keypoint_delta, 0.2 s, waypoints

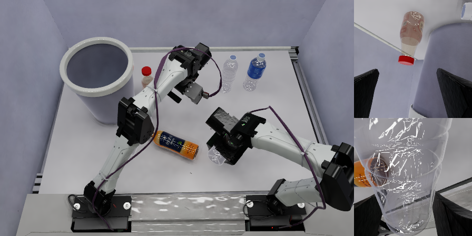R 153 856 336, -2 97 25, 75 18 -63, 64. L -39 786 613, -26 89 37, -55 18 -82, 86. Camera 964, 0 87 49, 100 0 0

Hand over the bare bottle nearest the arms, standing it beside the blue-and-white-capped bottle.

R493484514477467530456491569 L484471481562522464538512485
